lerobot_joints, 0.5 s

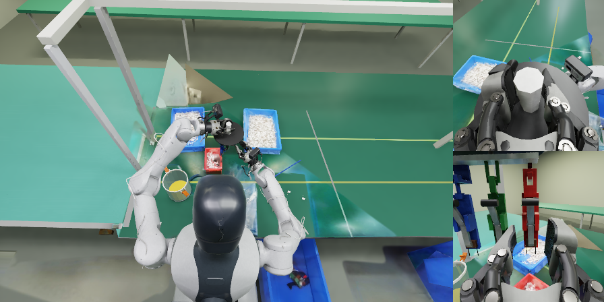R joints -52 -58 60 -90 -46 -20 -11, 578 -103 436, 65 65 40, 70 -71 0, 38. L joints -6 -67 -30 -64 -1 -34 -40, 574 -56 592, 26 -94 -21, -96 -27 0, 27. Camera -108 -20 1408, 55 -1 -84, 2 -100 2
{"right_j1.pos": -52.0, "right_j2.pos": -58.0, "right_j3.pos": 60.2, "right_j4.pos": -89.6, "right_j5.pos": -45.8, "right_j6.pos": -20.2, "right_j7.pos": -11.2, "right_grip.pos": 32, "left_j1.pos": -6.2, "left_j2.pos": -67.4, "left_j3.pos": -30.4, "left_j4.pos": -63.7, "left_j5.pos": -1.2, "left_j6.pos": -34.4, "left_j7.pos": -40.1, "left_grip.pos": 22}

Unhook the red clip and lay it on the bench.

{"right_j1.pos": -49.5, "right_j2.pos": -60.6, "right_j3.pos": 59.0, "right_j4.pos": -86.5, "right_j5.pos": -47.0, "right_j6.pos": -20.1, "right_j7.pos": -11.2, "right_grip.pos": 31, "left_j1.pos": -6.2, "left_j2.pos": -67.4, "left_j3.pos": -30.4, "left_j4.pos": -63.7, "left_j5.pos": -1.2, "left_j6.pos": -34.4, "left_j7.pos": -40.1, "left_grip.pos": 0}
